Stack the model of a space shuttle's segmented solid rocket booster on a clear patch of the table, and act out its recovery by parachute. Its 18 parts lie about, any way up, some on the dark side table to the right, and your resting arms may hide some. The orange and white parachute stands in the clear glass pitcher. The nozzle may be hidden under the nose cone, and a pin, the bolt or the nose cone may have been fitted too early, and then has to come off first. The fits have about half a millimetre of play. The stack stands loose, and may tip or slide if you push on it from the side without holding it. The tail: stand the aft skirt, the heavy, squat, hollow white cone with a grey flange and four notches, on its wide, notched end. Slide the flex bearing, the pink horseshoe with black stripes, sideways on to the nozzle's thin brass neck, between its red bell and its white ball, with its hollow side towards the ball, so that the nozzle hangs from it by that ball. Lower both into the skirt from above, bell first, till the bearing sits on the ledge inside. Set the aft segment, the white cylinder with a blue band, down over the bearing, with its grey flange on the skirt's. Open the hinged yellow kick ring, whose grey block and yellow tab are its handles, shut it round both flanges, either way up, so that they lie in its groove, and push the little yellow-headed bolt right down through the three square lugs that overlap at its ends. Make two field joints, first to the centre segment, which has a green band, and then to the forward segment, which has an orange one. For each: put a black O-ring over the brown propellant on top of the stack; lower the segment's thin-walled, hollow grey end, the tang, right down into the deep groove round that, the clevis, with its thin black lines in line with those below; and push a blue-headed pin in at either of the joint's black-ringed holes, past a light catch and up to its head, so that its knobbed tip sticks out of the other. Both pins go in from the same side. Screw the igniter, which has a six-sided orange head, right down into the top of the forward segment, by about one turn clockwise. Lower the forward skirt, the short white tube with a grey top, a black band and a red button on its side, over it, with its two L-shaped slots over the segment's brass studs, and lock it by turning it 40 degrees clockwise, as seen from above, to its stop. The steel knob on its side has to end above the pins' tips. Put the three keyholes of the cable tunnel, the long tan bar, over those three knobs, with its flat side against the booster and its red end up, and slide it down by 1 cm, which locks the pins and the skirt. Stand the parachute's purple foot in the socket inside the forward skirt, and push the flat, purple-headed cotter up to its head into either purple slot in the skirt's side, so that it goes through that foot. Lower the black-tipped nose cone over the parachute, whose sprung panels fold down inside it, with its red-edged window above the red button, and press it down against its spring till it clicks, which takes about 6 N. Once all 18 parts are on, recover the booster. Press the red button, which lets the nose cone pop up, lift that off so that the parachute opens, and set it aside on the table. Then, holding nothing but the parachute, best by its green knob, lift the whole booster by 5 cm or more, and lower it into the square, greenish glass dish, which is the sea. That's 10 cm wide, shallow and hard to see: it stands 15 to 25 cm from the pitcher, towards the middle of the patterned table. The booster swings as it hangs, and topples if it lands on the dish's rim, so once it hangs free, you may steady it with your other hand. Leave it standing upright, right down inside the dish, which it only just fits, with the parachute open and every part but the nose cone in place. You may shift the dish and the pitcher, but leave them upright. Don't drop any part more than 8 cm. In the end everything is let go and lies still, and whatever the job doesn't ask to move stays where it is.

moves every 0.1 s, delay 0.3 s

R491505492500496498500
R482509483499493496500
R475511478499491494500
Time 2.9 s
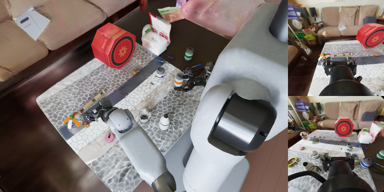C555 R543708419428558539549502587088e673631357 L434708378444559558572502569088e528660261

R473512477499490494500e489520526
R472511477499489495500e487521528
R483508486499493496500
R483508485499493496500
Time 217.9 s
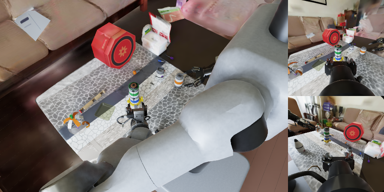C555 R558716432419552527527492596080e653599445 L489705383489548587599500512056e466605260

R513526522498516504500
R509518516499511502500
R506508510499506501500
R501503502
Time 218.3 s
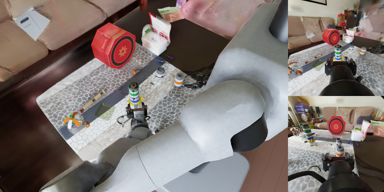C555 R563729441426549546552499585080e650612443 L489704383489548587599500512056e466605260

hold
hold
hold
hold
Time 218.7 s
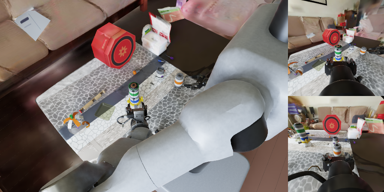C555 R564731443428549549557500582080e648615443 L488704383489548587599500512056e466605260

R496502505498500496500
R491504510495500492500
R484502515494500492500
R482503514494500493500
R486502511496500495500
R489502509e501501499
R492505506e501506496
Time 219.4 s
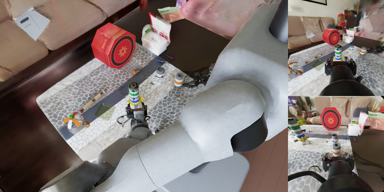C555 R560734448435562544557500582080e648612445 L488704383489548587599500512056e466605260

R495507504
R497504503
R497503503
R496504504
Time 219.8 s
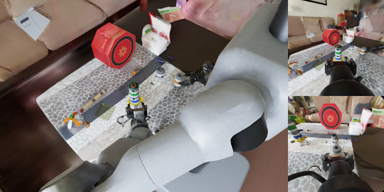C555 R557736450436563544557500582080e647612445 L488704383489548587599500512056e466605260

R494504504
R494504505
R495503504
R497501503501500500460
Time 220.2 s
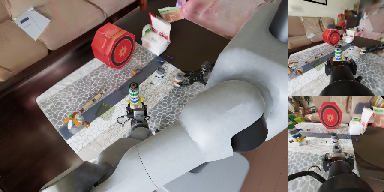C555 R555738451436563544557500582080e647614444 L488704383489548587599500512056e466605260

R499500501500500500460
R499500501500500500460
R500500501500500500460
R500500501500500500460
